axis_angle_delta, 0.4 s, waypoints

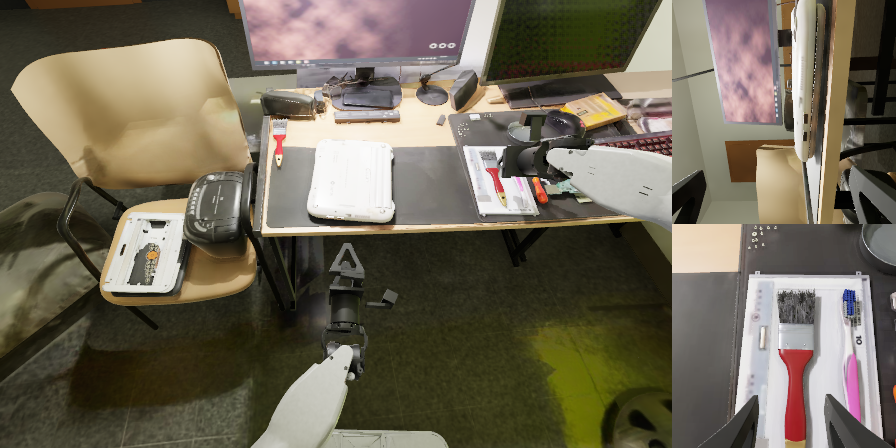R 729 -339 87, 65 2 -76, 2 -100 -2, 41. L 492 53 44, 100 -3 4, 4 5 -100, 89. Base. Camera 162 63 686, 54 2 -84, 2 -100 -1

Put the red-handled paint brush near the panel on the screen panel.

right position: -5.2 -0.5 5.8; rotation: 0.43 0.84 0.33 0.4; gripper: 8.5
left position: 0.0 0.0 0.0; rotation: -0.62 0.57 -0.54 0.1; gripper: 9.0
base: 0.0 0.0 0.0
